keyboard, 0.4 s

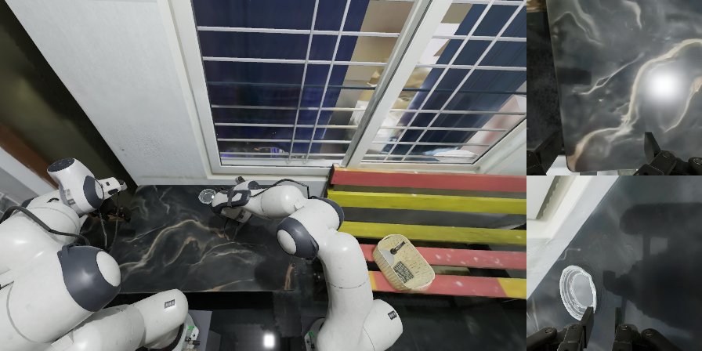R -195 1004 651, -50 80 34, 64 60 -47, 26. L -591 835 428, 1 100 0, 100 -1 -3, 87. Camera 1081, 2 77 64, 100 -3 0

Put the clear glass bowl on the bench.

R> a14 r1 w3 q1 x1
